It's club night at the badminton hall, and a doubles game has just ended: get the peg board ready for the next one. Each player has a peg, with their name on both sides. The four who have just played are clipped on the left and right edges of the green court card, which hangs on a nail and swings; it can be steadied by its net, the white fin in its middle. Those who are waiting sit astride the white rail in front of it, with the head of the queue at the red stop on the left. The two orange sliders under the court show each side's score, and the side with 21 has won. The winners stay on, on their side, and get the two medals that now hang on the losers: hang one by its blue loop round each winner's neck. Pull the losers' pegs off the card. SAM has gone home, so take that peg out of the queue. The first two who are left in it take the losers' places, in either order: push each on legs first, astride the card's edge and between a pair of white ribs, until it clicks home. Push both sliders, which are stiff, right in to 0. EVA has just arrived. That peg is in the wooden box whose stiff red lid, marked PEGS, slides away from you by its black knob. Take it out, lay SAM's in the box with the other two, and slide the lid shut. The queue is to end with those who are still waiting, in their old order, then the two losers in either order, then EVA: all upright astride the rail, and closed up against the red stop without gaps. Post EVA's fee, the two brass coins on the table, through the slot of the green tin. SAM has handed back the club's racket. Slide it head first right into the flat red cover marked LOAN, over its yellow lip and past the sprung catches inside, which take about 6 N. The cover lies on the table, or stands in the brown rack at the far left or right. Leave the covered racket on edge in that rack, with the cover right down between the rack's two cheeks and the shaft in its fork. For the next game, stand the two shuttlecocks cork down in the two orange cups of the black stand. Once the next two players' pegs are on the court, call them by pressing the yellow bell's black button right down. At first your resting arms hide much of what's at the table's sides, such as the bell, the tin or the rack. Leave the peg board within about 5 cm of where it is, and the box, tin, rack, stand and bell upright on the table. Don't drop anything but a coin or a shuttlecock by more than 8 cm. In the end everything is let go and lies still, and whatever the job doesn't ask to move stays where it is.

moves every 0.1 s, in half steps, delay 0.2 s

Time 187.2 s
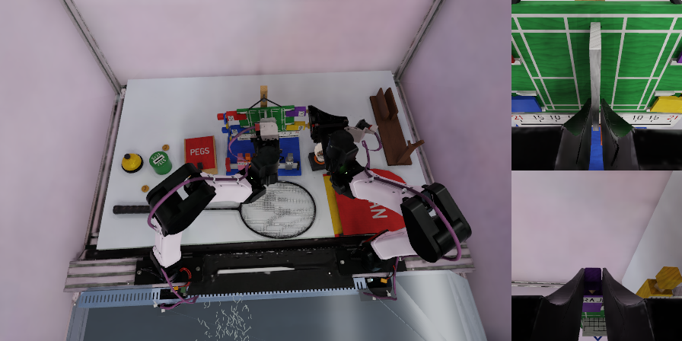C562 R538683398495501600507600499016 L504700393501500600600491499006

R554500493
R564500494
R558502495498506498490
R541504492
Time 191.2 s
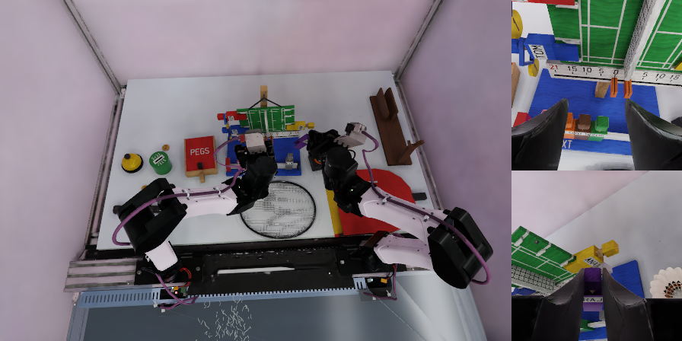C562 R537691382497508600584554498016 L491705379494521598598484510055

R450482503509508465490 L423548471457496488500
R450484501508508461490 L421554475453498486500
R456480502507508471490 L436554480459500490500
R454484498507506469490 L435542490461496486500
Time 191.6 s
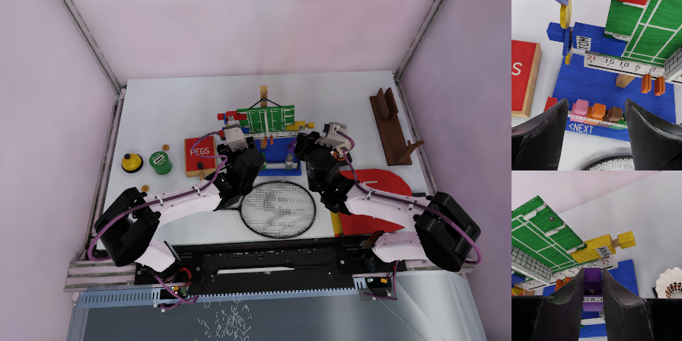C562 R528693381497508600594535500016 L478708378491538592596480518055

R460484498507508467490 L442536497462496483500
R460484498507508471490 L450532503464498485500
R453488496505506469490 L444516519468494483500
R460490498505506469490 L452506527470496483500
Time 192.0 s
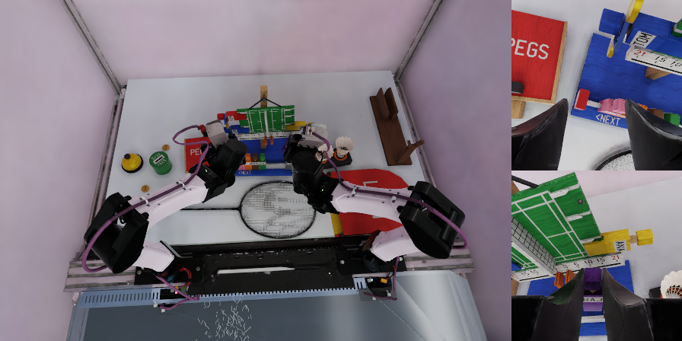C562 R521694380498507600598519501016 L467714379487553584594479527055

R460488498505506469490 L451506535470494483500
R451490494505504471490 L446516541468492485500
R447492493504502476490 L448528541465494487500
R443492493504502480490 L450530543465496487500
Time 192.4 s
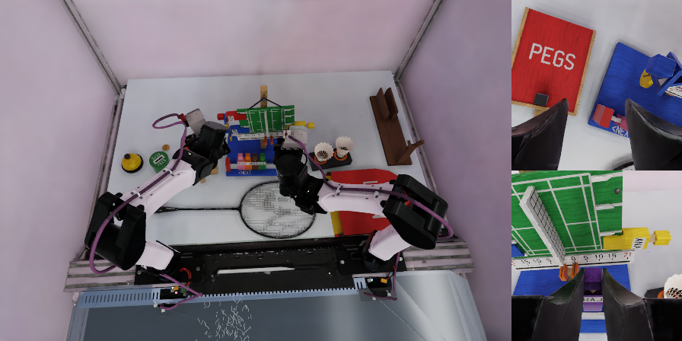C562 R515696380499507600600502501016 L457713386486563576589475537055

R460492504505504493490 L450524543465496487500
R479494516504506504490 L448522543464494485500
R494496523505506514490 L449520539465494487500
R496504520506506518490 L447524533462494485500
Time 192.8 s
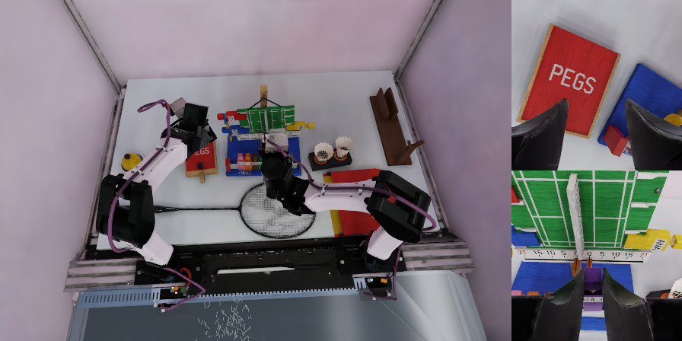C562 R508697379498506600600492503016 L446717395484575564584476549055

R494516517506506520490 L444528525458494484500
R495522514506504520490 L455528514462496485500
R499540510503504516490 L450530507460492484500
R503554510501504514490 L448534499456492482500
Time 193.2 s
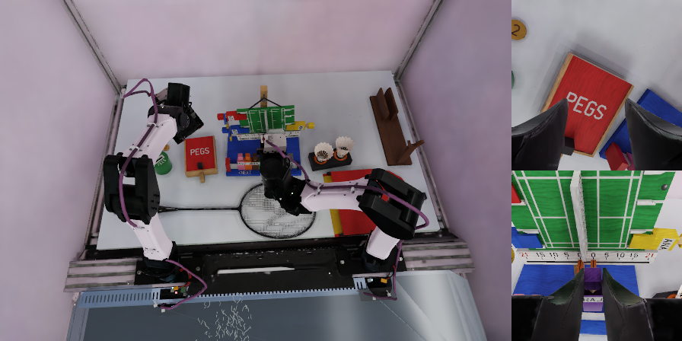C562 R507700380498504600600496502016 L433720404485586549577479560055

R503544508501504512490 L461526494464494485500
R503552508499504510490 L454532484460492484500
R505556508499504510490 L453536466456490482500
R503544508501504510490 L445536469452488478500
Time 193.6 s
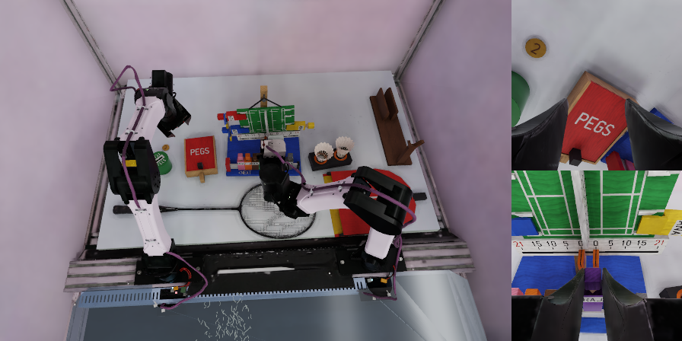C562 R507706380498505600600496502016 L424724407487592536571484568055

R505534508501504508490 L439542466450486477500
R505510508501504510490 L439546468454488480500
R503496506503504512490 L453542472462490483500
R505498506501504510490 L472534480473494486500
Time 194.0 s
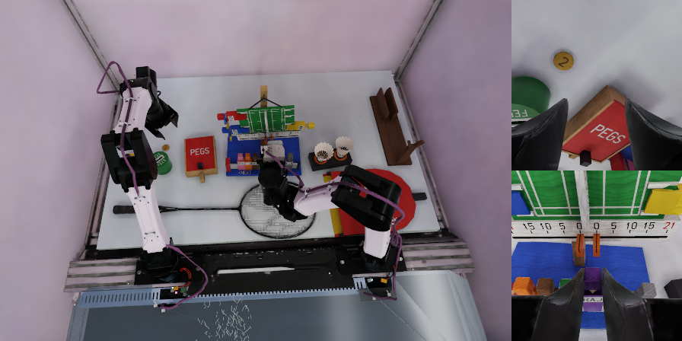C562 R507712381499506600600497502016 L411730408493598516562492578055

R505498506501504510490 L485524485479498488500
R505500506501504508490 L501512486485502489500
R504500504 L506516483489502491500
L512520479489504493500
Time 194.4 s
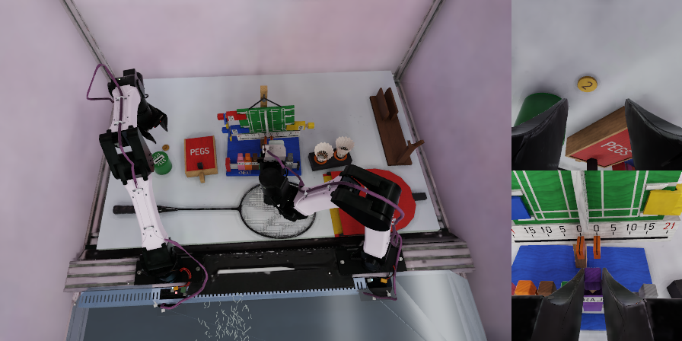C562 R508712381499505600600500501016 L407734408495599509559495581055

L510524481491504493500
R502504500 L510530483491504493500
R502504500 L510534483491504493500
L509534487493502495500
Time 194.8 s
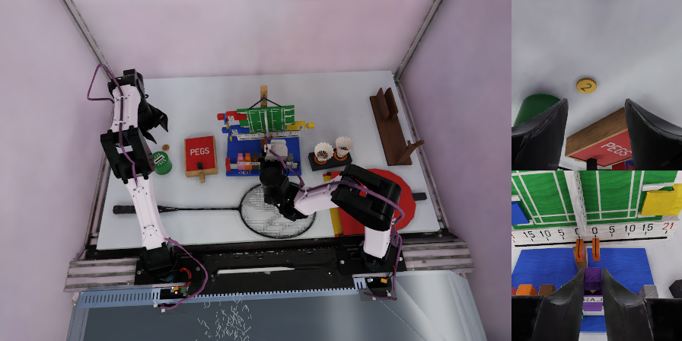C562 R508711381500505600600502500016 L407735408496600508559496581055

L507536489493502495500
L507534489493502495500
L507526491495502494500
L509524489493502495500
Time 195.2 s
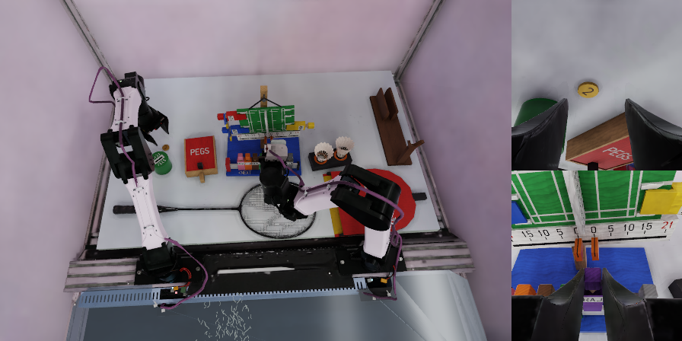C562 R508712381500505600600502500016 L407737408496600508559496581055

L511522485493504495500
L511520487493504495500
L511520487493504495500
L509514487493502495500
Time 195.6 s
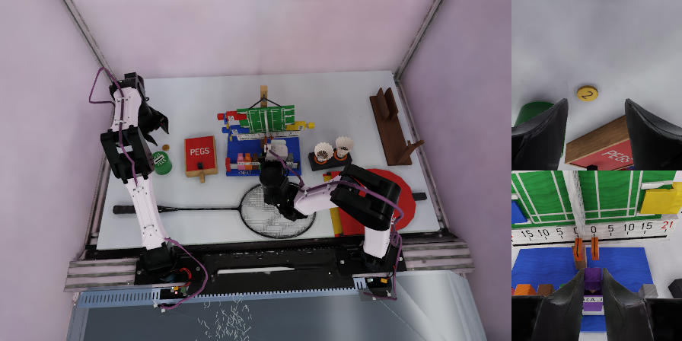C562 R508712381500505600600502500016 L407739407497600507559496581055

L507510491
L505508493
L503504494
L501502494
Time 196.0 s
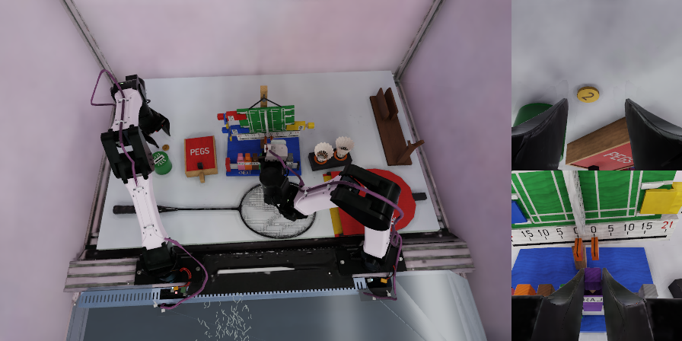C562 R508712381500505600600502500016 L408740407499600506559496580055

hold
hold
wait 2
R504500498 L501498492498500500489
R508500497 L505500486496500500489
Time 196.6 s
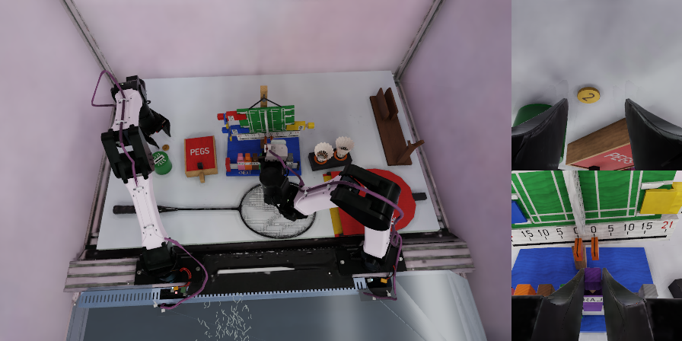C562 R508712381500505600600502500016 L408740406499600505559496580055

R512502495 L504498484496500500491
R508498497 L503492492
R504492500 L500482502
R500486500 L499478506
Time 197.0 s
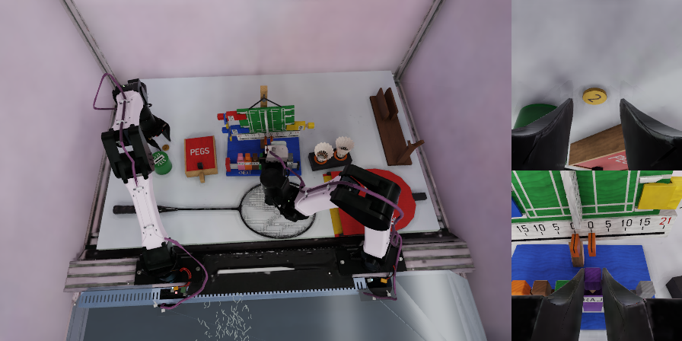C562 R509714381500506600600500500016 L408743403500600501559499580045

R500486502 L499478506506500501500
R500486502 L499478506506500501500
R500486500 L499478506506500501500
R500488500 L499480506
R500488500 L499480506
R500488500 L499480506
R500490500 L498484504
R500494500 L498490502
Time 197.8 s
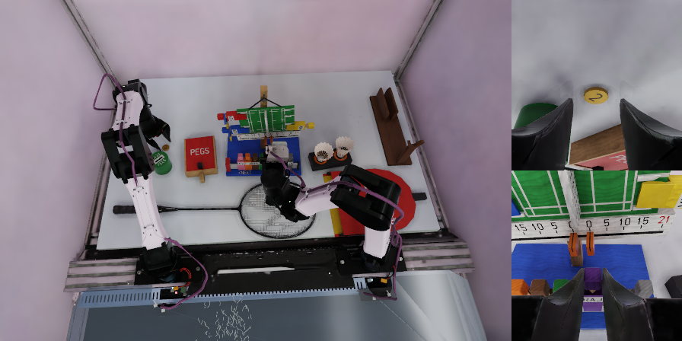C562 R509713381500505600600501500016 L408742404500600502559498580045

L500500502
L500506500
L500508500
L500508500
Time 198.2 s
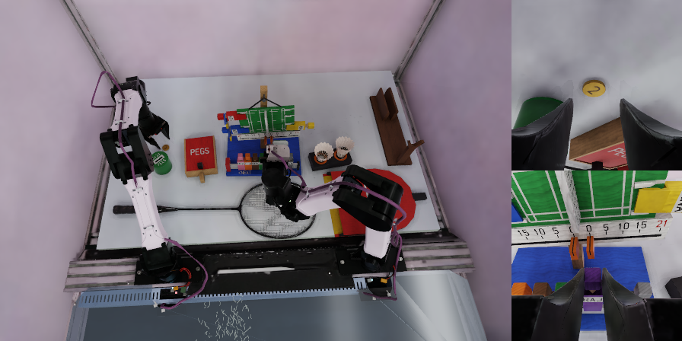C562 R510712381501505600600501499016 L408740404500600504559497580045

L500508500
L500508500
L500506500
L500506500
L500506500
L500506500
R500510500498498496490 L500512498496500500500
R500518500 L502518496
R500524500497498494490 L502524496494500501500
R500530500495500492490 L501530494492500499500
R490536499497498494490 L499534494492500499500
R484544499 L499538492490500499500
R482542498 L501536494492500499500
R482536498 L501530494492500499500
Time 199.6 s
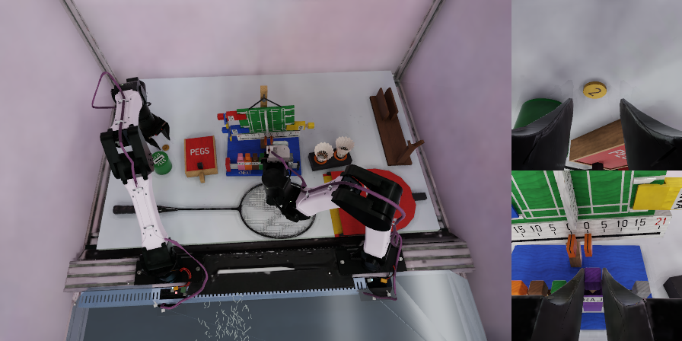C562 R510716381501506600600499499016 L408742403500600502559499580045

R482526498 L500526496494500499500
R482524498 L499526494494500499500
R480526498 L499526494494500499500
R482522498 L502524496494500499500
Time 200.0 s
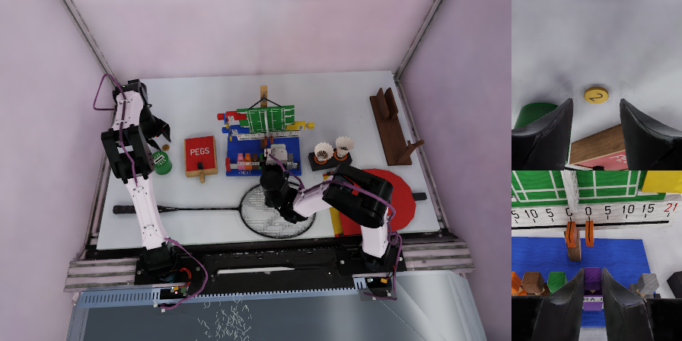C562 R509719381501507600600498499016 L408743403500600501559499580045

R484516499 L501528494494500499500
R484508499 L501532494492500499500
R484508497 L501530494492500499500
R486508497 L501528494492500499500
